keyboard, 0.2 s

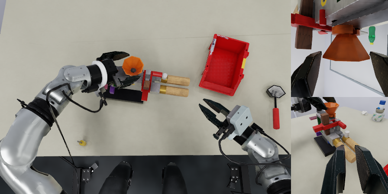R 151 638 151, -73 12 67, 67 0 74, 14. L -37 634 254, 77 50 40, -46 0 89, 65. Camera 823, 0 97 26, 100 0 0

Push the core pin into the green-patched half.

R> x1
